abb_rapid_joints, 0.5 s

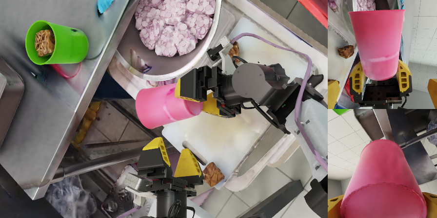R joints 29 102 49 51 -52 109, 330 100 216, 17 99 -2, -35 5 -93, 73. L joints -30 33 38 -27 -19 -98, 245 150 258, 92 -15 -35, 35 -5 94, 94. Camera 212 -288 960, 14 52 -85, -31 -79 -53
T_ROB_R: MoveAbsJ [28.6,101.9,49.5,50.7,-51.5,109.5], vmax, fine, tool0;
T_ROB_R: g_MoveTo 73.2;
T_ROB_L: MoveAbsJ [-29.9,32.7,38.0,-26.8,-18.8,-97.7], vmax, fine, tool0;
T_ROB_L: g_MoveTo 93.6;

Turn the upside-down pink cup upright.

T_ROB_R: g_MoveTo 32.8;
T_ROB_L: MoveAbsJ [-22.2,49.1,33.7,-3.1,-11.3,-94.7], vmax, fine, tool0;
T_ROB_L: g_MoveTo 94.4;
